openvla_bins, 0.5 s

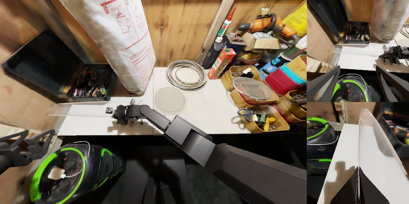R -238 90 546, -85 21 48, -1 -92 40, 1. L -397 109 312, -6 -44 89, 100 -6 4, 88. Base. Camera 576, 0 -50 -87

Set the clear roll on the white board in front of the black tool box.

128 126 130 130 129 126 0 128 128 128 128 128 128 225 128 128 128
